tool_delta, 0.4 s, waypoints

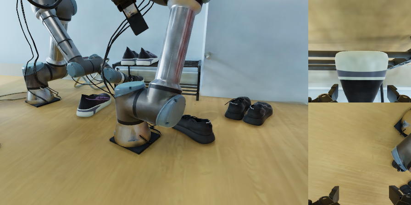R -20 5 340, 49 87 4, -7 0 100, 88. L -172 330 1219, 23 34 91, -97 -1 24, 88. Camera 426, 0 38 93, 100 1 0

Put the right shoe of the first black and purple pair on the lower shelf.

R500500500500500500501 L482500474484495502501
